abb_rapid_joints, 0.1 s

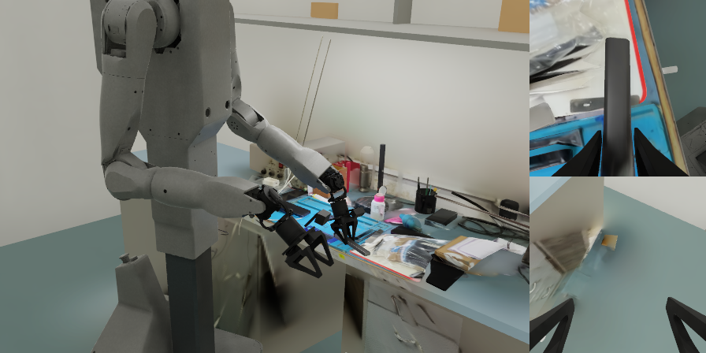R joints 6 -9 -1 96 -1 -39 0, 593 -297 226, 78 -8 -62, 0 -99 13, 89. L joints -3 24 -16 -74 0 32 26, 499 263 21, 41 -26 -87, -53 -85 1, 31. Torso joints -65. Base. Camera 955 -1396 879, -40 85 -34, 90 43 0
T_ROB_R: MoveAbsJ [6.2,-8.5,-1.0,96.5,-1.0,-39.2,-0.1], vmax, fine, tool0;
T_ROB_R: g_MoveTo 89.0;
T_ROB_L: MoveAbsJ [-2.7,23.7,-16.2,-73.6,-0.5,31.9,25.8], vmax, fine, tool0;
T_ROB_L: g_MoveTo 30.8;
Set_torso [-65.0];
Set_base [0.0,0.0,0.0];

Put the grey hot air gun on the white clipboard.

T_ROB_L: MoveAbsJ [-3.1,23.8,-16.2,-75.8,-0.5,34.0,25.9], vmax, fine, tool0;
T_ROB_L: g_MoveTo 7.3;
Set_base [-0.2,0.0,0.0];
